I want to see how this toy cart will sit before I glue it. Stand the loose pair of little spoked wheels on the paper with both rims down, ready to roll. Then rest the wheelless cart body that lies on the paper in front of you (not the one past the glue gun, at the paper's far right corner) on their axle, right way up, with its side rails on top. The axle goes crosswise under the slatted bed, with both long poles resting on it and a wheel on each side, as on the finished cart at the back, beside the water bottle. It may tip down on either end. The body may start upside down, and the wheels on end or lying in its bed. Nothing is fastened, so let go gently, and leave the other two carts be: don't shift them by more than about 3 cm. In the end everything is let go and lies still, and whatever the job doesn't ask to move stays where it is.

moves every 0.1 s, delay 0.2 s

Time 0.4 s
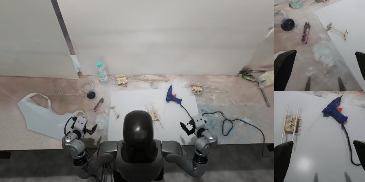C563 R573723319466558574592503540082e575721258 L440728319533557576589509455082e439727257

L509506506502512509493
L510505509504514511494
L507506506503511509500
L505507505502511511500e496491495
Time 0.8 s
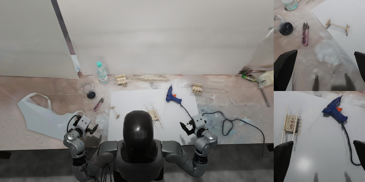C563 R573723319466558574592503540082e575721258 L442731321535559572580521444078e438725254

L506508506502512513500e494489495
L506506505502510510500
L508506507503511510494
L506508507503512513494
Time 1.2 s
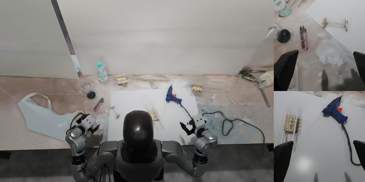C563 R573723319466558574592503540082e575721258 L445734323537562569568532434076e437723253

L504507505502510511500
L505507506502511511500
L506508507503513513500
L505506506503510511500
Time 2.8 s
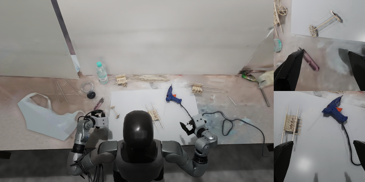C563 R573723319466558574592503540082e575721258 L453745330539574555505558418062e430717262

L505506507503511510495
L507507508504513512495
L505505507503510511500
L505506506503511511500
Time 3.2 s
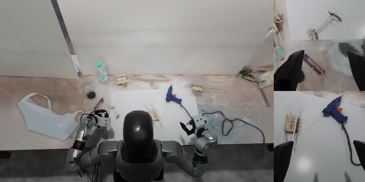C563 R573723319466558574592503540082e575721258 L456747333537577552487559421059e428716266

L506507507503512512500
L505505507503511510500
L505506506503510510495
L505506507503510510495
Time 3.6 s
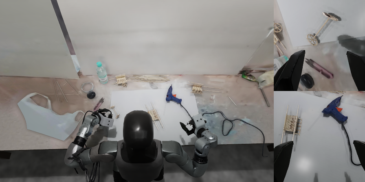C563 R573723319466558574592503540082e575721258 L458750335535580549469559425057e427714270

L505505507503511510500
L504506506503510510500
L504505506503510510500
L504504507503509509500
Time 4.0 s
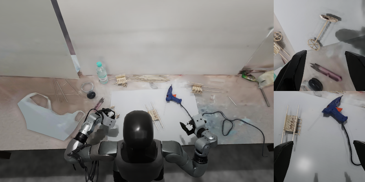C563 R573723319466558574592503540082e575721258 L460752337532582547454557431053e426713275

L503504506502508508500
L502504505502507508495
L501503504502507508495
L501502505503506507500
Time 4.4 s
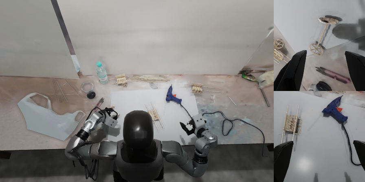C563 R573723319466558574592503540082e575721258 L461754339530584545443554438052e426713279

L501501505502506506500
L501500505503505506500
L501500505502505505500
L501500504502504504500
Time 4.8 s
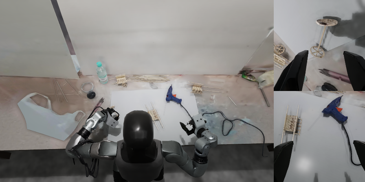C563 R573723319466558574592503540082e575721258 L462755340527586544435550443048e427714281

L501499505502504504500
L501500505503504504500
L501499506503504504500
L501499505503504504500
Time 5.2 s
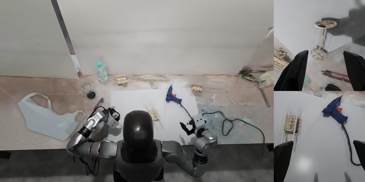C563 R573723319466558574592503540082e575721258 L463756340526587543430547447048e427714283

L502499506503504504500
L501499505503504505500
L501499505502504505500
L501499505502504505500
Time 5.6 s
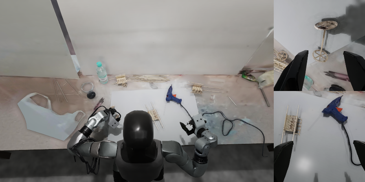C563 R573723319466558574592503540082e575721258 L464757341525587543426545451048e427715285

L501499506503504504500
L500498505502502502500
L499497504
L500495504
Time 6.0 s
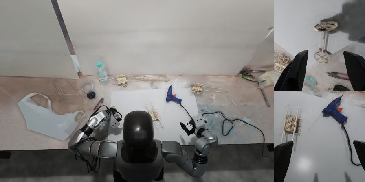C563 R573723319466558574592503540082e575721258 L464758341523588542422542454048e428715286

L500496504
L500496504
L500496504
L500497503
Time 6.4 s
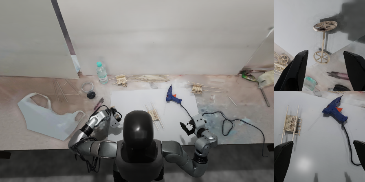C563 R573723319466558574592503540082e575721258 L464758342522588542421542455048e428715286

L500498502
hold
hold
hold
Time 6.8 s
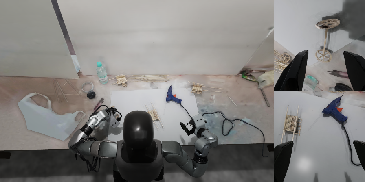C563 R573723319466558574592503540082e575721258 L464757342523587543421543455048e428715287

L500503502501500501492
L500507504501500501492
L501510505500501500493
L501510504
L501510503
L501509503
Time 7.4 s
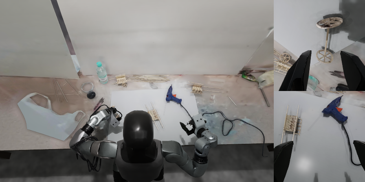C563 R573723319466558574592503540082e575721258 L464759344522587544421543456039e429717287

L501507503
L500507502499500501492
L501506502500500501492
L501506502
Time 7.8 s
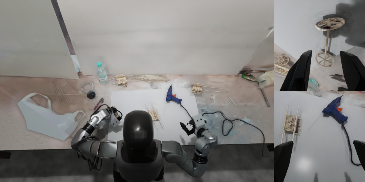C563 R573723319466558574592503540082e575721258 L465761346523587544421543456037e430718289

L500506501
L500505502
L501505502
L502504502
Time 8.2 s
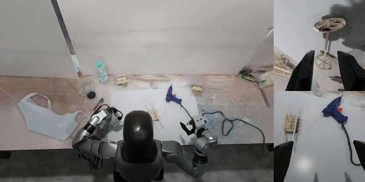C563 R573723319466558574592503540082e575721258 L465763346522587544421542456031e431719289

L501504501
L501504501
L501505501
L502504502499501499500
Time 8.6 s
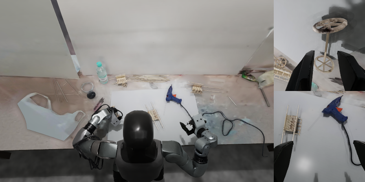C563 R573723319466558574592503540082e575721258 L465765347522587544421542456031e431720290

L502504502
L502504501
L502505500
L501504500
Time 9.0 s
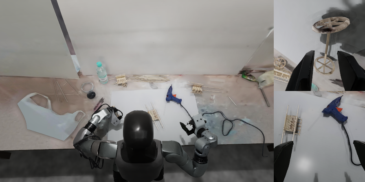C563 R573723319466558574592503540082e575721258 L465766348522587544421542456031e432720290

L501502500500501500492
L501501500500501500492
L501500500500501500484
L501500500500501500485
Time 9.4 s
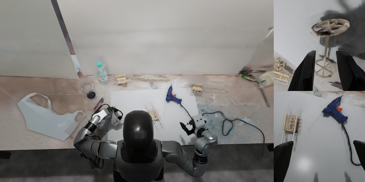C563 R573723319466558574592503540082e575721258 L465767348523587543421542456026e432721291

L501500499500500500488
L501500500500500500492
L501500500501500500495
hold
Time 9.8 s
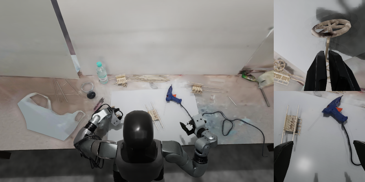C563 R573723319466558574592503540082e575721258 L465767348523587543421542456004e432720291

hold
hold
hold
hold
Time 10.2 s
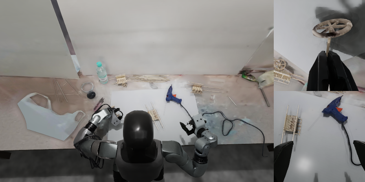C563 R573723319466558574592503540082e575721258 L465767348523587544421543457002e432720291

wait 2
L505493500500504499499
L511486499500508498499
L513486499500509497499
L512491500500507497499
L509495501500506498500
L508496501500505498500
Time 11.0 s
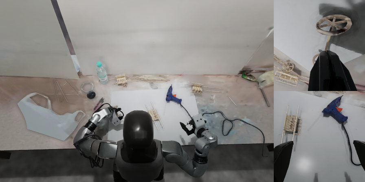C563 R573723319466558574592503540082e575721258 L468764348527586542418544463000e432720292

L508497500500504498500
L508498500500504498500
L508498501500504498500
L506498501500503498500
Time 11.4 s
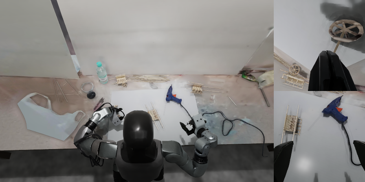C563 R573723319466558574592503540082e575721258 L471763348531586541417545468000e432719293

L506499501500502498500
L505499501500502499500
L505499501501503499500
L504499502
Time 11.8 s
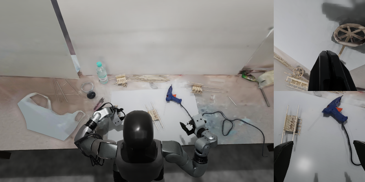C563 R573723319466558574592503540082e575721258 L473763348534585540416546471000e433720294

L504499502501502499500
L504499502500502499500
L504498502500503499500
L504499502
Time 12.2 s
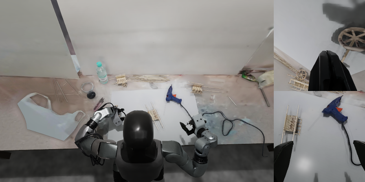C563 R573723319466558574592503540082e575721258 L475763348536585539416548474000e433720294

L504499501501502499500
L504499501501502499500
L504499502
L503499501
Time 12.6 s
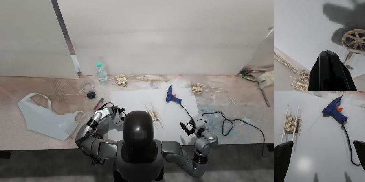C563 R573723319466558574592503540082e575721258 L476763348538584538416548476000e434720295

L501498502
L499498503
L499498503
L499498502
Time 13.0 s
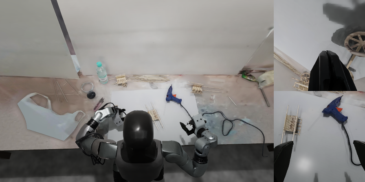C563 R573723319466558574592503540082e575721258 L477763348539584538416549478000e434721295

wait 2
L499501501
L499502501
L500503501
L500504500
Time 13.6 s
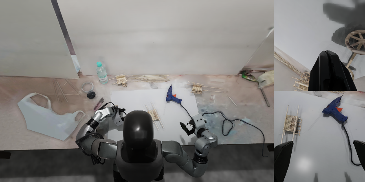C563 R573723319466558574592503540082e575721258 L477763348538584538416549477000e434721295

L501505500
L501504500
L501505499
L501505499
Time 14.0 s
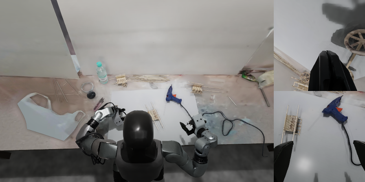C563 R573723319466558574592503540082e575721258 L477764349538584538416549478000e434721296

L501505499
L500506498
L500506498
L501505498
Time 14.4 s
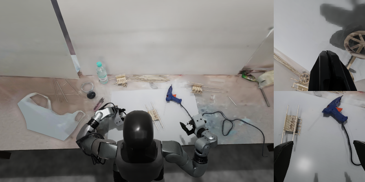C563 R573723319466558574592503540082e575721258 L477765349538584539416549478000e434721296

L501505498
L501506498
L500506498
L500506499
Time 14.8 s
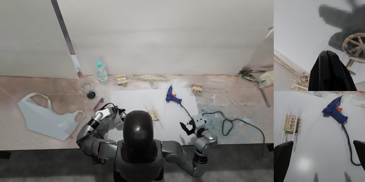C563 R573723319466558574592503540082e575721258 L477766349538584539416549478000e435722295

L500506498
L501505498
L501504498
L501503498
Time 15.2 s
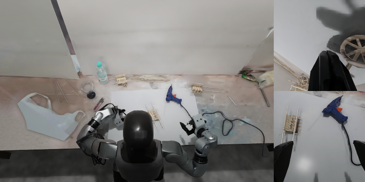C563 R573723319466558574592503540082e575721258 L477768349538584539415549478000e435722295

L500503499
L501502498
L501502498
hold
